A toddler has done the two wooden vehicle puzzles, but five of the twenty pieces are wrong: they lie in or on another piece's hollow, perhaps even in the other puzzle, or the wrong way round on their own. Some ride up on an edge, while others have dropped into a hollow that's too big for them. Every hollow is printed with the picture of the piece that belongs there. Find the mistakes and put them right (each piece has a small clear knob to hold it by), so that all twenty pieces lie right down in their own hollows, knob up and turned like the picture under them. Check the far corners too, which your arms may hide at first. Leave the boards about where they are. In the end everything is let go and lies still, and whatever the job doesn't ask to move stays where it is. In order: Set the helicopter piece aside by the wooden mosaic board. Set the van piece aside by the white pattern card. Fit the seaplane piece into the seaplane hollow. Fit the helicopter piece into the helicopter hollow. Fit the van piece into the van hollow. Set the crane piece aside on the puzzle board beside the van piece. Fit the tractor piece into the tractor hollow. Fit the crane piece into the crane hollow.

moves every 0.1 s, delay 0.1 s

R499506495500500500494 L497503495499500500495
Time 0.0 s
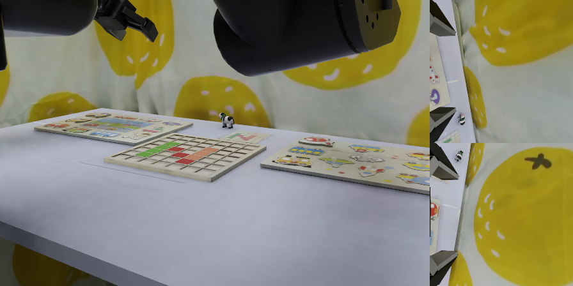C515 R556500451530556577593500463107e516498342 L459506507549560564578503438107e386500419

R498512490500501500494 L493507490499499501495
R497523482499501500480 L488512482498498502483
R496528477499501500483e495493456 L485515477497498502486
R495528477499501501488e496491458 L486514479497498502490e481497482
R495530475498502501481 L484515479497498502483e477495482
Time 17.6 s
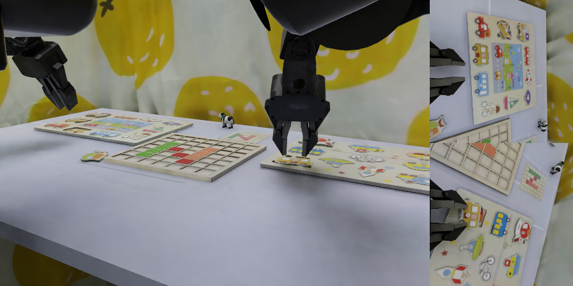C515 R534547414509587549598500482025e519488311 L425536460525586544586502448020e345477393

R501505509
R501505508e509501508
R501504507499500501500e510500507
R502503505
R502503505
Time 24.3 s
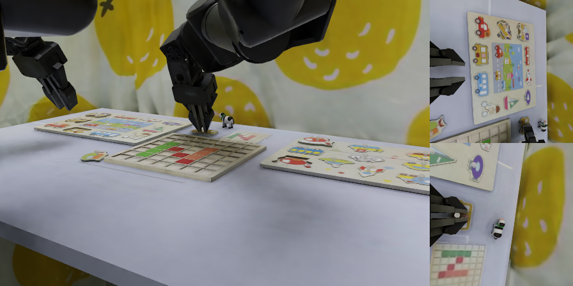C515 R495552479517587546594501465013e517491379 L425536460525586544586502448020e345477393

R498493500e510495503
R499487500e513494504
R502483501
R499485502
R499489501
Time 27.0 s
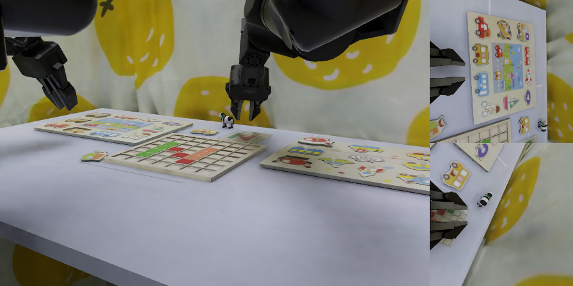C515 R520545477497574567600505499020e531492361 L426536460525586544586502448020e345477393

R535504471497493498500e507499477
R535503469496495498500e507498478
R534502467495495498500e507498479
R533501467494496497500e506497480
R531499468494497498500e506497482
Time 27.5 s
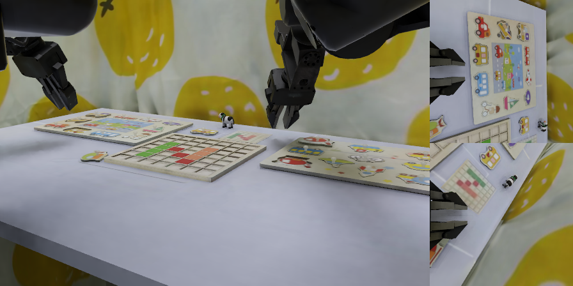C515 R537546463492579561599501511020e534491350 L426536460525586544586502448020e345477393

R528498469495497499500e505497482
R527497470495498499500e505496483
R523497472495499499500e504496486
R519496477496500499500e503497489
R514497481496500499500e503497491
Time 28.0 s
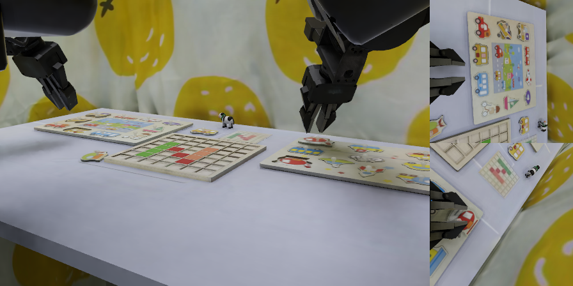C515 R551545448492585553599500516020e537489343 L426536460525586544586502448020e345477393

R510498486e502498493
R506498492e501499495
R502500496e500500498
hold
hold
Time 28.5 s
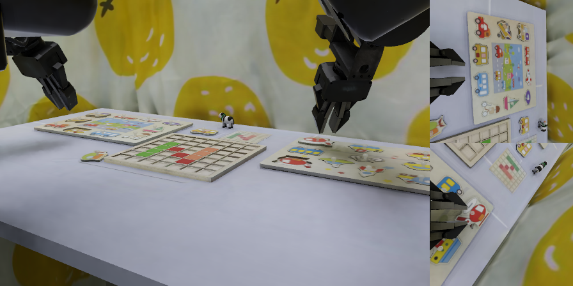C515 R555544444493586550599499516020e538488341 L426536460525586544586502448020e345477393

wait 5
R498503505499500501500
R496507511
R496505510
R496504509
R498505509499500500500
R497505510
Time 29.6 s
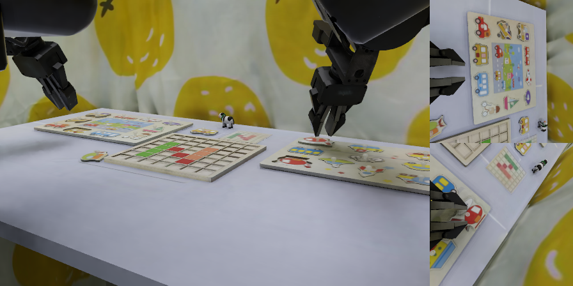C515 R553547447492587549599501516020e537489344 L426536460525586544586502448020e345477393

R498504509
R497504508
R498503506500500501500
R499504505
R499505505
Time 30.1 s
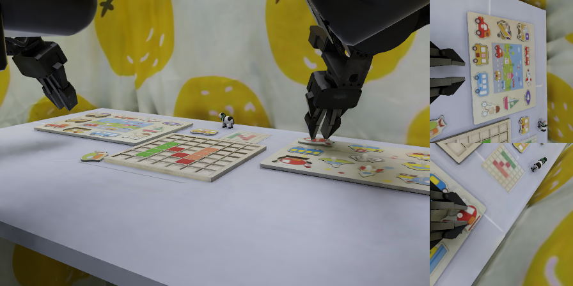C515 R553549450491587548599501516020e537489347 L425536460525586544586502448020e345477393

R498504504
R499501503500500500479
R499500502500500500479
R499500502500500500489
R499500501500500500493
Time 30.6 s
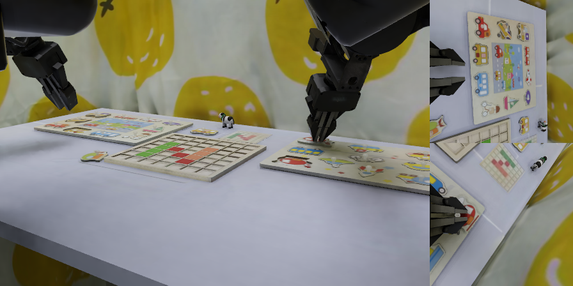C515 R552550451491587548599502516007e536490348 L425536460525586544586502448020e345477393

R500500501500500500493
R500500501500500500493
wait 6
R499498500
R499497500
R498490498
R498483496
R493484484
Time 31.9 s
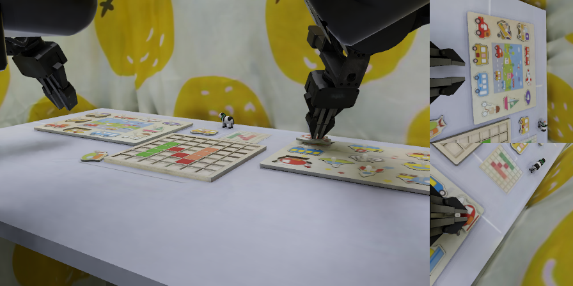C515 R551548450490587548599502516007e536490347 L425536460525586544586502448020e345477393

R487490472
R488497474
R488499473
R486500469
R483502464
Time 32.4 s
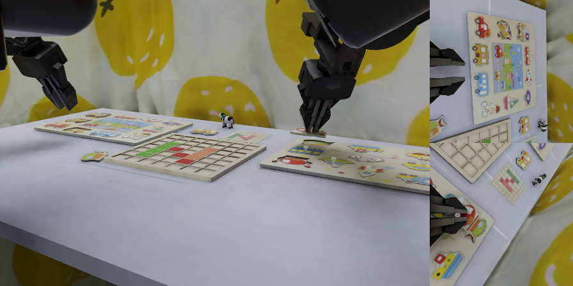C515 R546543440491587549599502516007e535490337 L425536460525586544586502448020e345477393

R489502476
R490502477499500499493
R489501475
R488502473
R491501477
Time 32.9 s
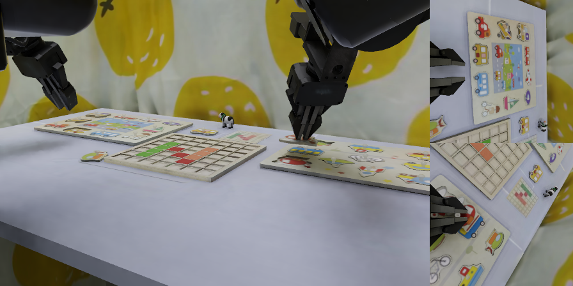C515 R539544427491587548599501516007e530489325 L425536460525586544586502448020e345477393

R496500486
R497504490
R498505491
R496506490
R497505492
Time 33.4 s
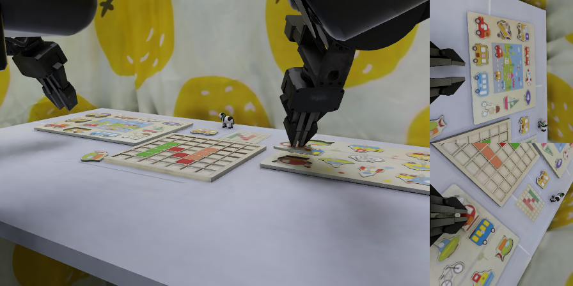C515 R536545421491587548599501516007e527488319 L425536460525586544586502448020e345477393

R498505493
R499503495
R500504497
R501506498
R501507498
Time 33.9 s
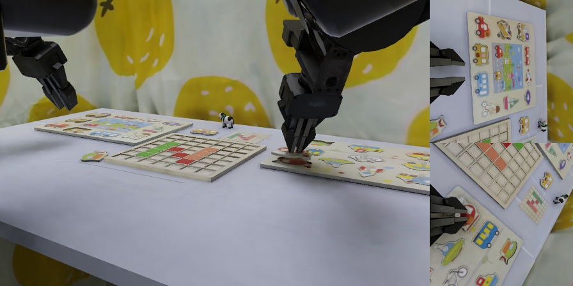C515 R535547419491587548599501516007e525488316 L425536460525586544586502448020e345477393

R500504498
R499501499
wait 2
R500502498
R500504498
R500504498
R500503498
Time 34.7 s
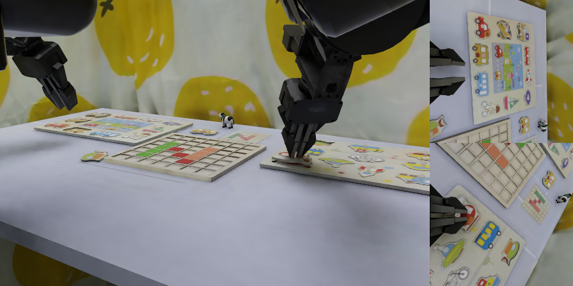C515 R535549419491587548599501516007e525488316 L425536460525586544586502448020e345477393

R499503499
R500503499
R500503499
R500502499
R500503499
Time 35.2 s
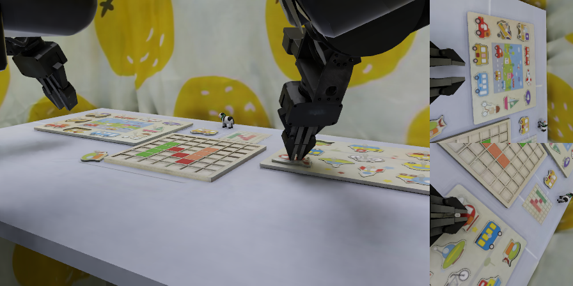C515 R535550419491587548599501516007e524488316 L425536460525586544586502448020e345477393

R500503499
R500502499
R499501499
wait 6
R500500499499500500515
R500500500499500500515
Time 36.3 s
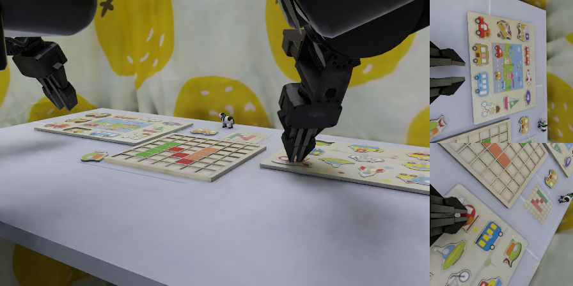C515 R535551419491587548599501516008e524488316 L425536460525586544586502448020e345477393

R500494501500499500512
R501488502
R490485506501495500500
R480484511502491500500
R470489515502488500500
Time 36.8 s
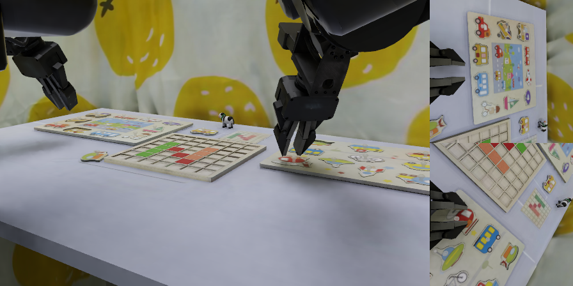C515 R532547419489587547598502520020e526488317 L425536460525586544586502448020e345477393

R468495516501487500500
R467498515501487500500
R468498515502487499500
R467499515502486500500
R467499515501486500500
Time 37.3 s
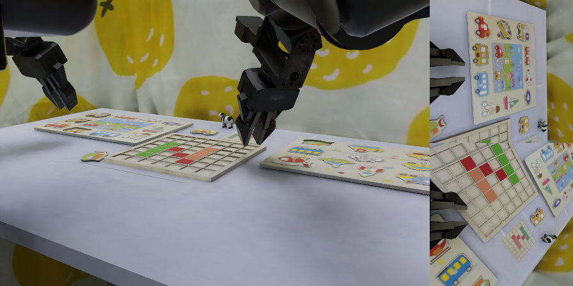C515 R515546426478586546591501541020e531488323 L425536460525586544586502448020e345477393

R469499515501486500500
R467499515501486500500
R469499515501487500500
R467498516502487500500
R467498516502486500500
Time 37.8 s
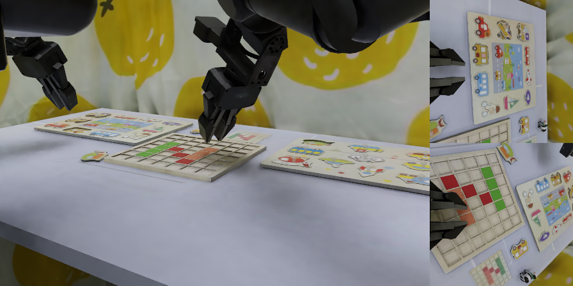C515 R498546433467585541579501561020e535489334 L425536460525586544586502448020e345477393

R467499515501486501500
R468499511501484501500
R466499507502482501500
R480500504501489500500
R483500499501488500500
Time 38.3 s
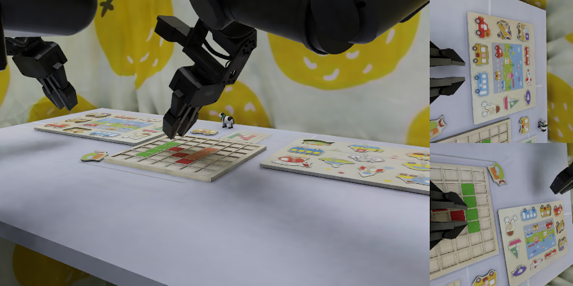C515 R481545438456584532560501580020e537489346 L425536460525586544586502448020e345477393

R479500494501484500500
R475501491501481500500
R476501491501480501500
R477501492501481501500
R480501494501483500500
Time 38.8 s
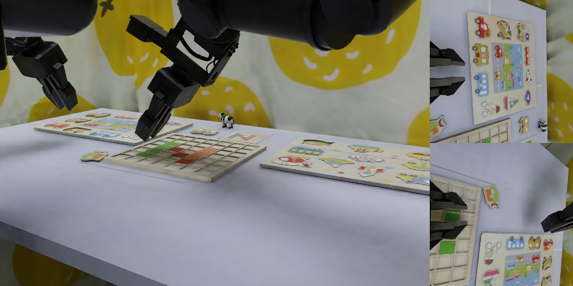C515 R468546434446582519534500594020e540487353 L425536460525586544586502448020e345477393

R485500496501488500500
R489500497501491500500
R489501497500491500500
R490500498500491500500
R493500499500493500500
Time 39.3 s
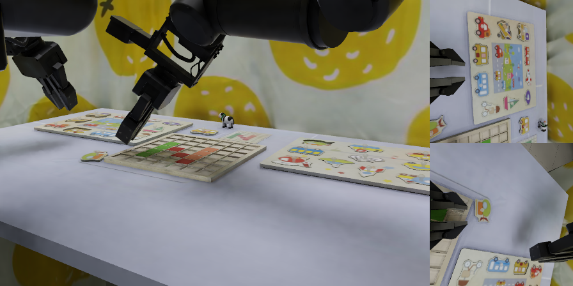C515 R460546431443582508514500599020e540486359 L425536460525586544586502448020e345477393

R495500499500495500500
R497500500501497500500
R496500500501496500500
R495500499500495500500
R495500499500495500500
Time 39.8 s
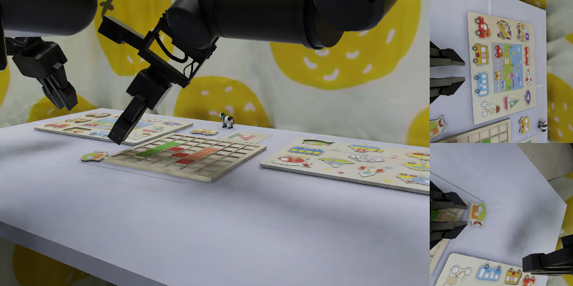C515 R457546430442581503505500600020e539486361 L425536460525586544586502448020e345477393

R498500500
hold
hold
hold
hold
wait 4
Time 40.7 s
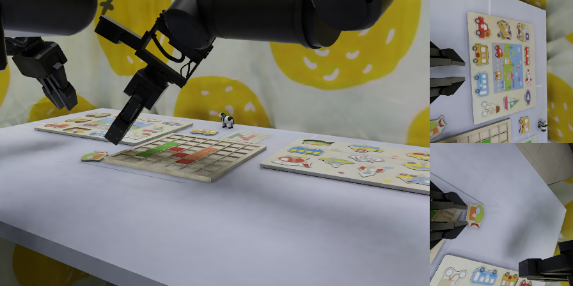C515 R456546430442581501502500600020e539486363 L425536460525586544586502448020e345477393

R495502500
R491504500
R487506500499501500500
R486508499
R487507498499502500500
R491505498
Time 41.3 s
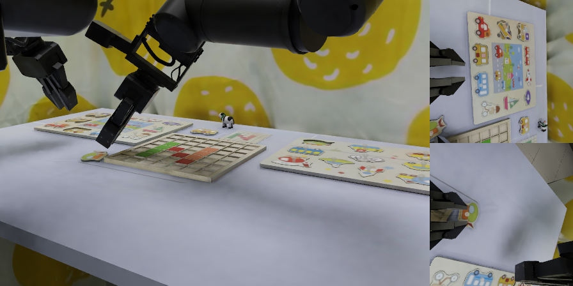C515 R451548430442581502503500600020e536488365 L425536460525586544586502448020e345477393

R493504498
R493505499
R493506498499501500500
R493506498
R496504499
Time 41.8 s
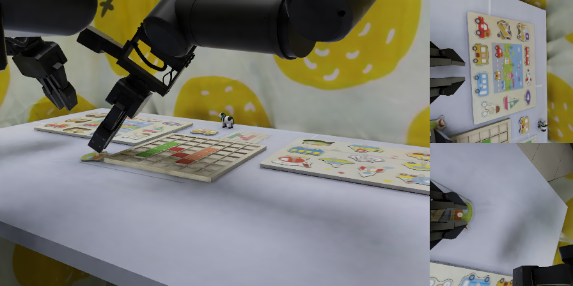C515 R448550430442582502504501600020e533489365 L425536460525586544586502448020e345477393

R497503499
R497504499
R497503499499500500479
R498502498499500500479
R499501499500500500488
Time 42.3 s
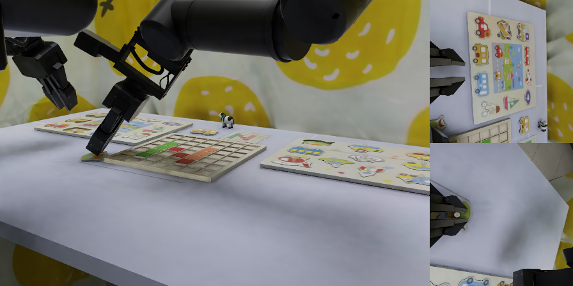C515 R446551430442582501504501600009e532490366 L425536460525586544586502448020e345477393

R500501499500500500494
R500501499500500500494
R500501499500500500494
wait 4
R500499499
R500497499
R501488500
R501479500500501500494
R510478505501506500494
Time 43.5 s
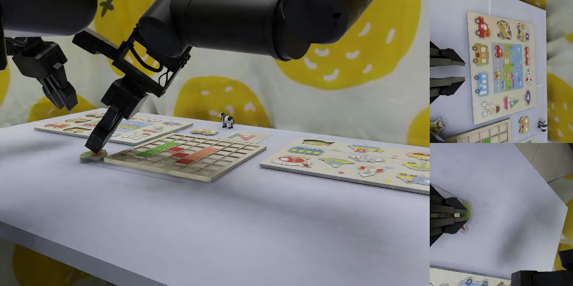C515 R446549429443582501504502600007e533490365 L425536460525586544586502448020e345477393

R519481507501510500494
R529490507500514501494
R532495507500517501494
R524499505499513500494
R522498504500512501494
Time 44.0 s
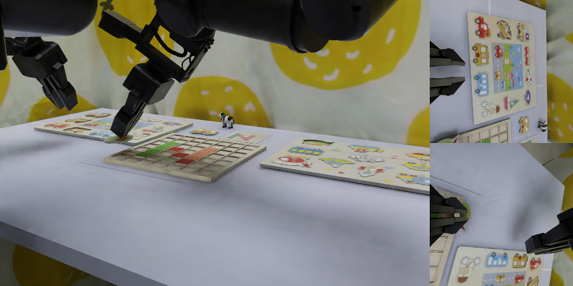C515 R458544432445582513525501597007e536489358 L425536460525586544586502448020e345477393

R530498507501516501494
R525499504500512500494
R523498505499512501494
R529498507500516501494
R526500505500513500494
